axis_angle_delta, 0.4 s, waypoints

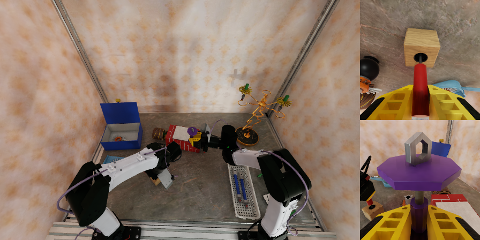R 385 -10 196, 25 97 -8, 97 -25 0, 16. L 252 170 101, 23 30 -93, -78 63 0, 15. Camera -86 24 823, 69 3 -72, 4 -100 -1

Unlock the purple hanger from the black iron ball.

right position: 0.0 0.0 0.0; rotation: -0.37 0.93 0.02 0.1; gripper: 0.0
left position: -0.1 0.0 -0.9; rotation: 0.40 0.69 -0.60 0.2; gripper: 0.0
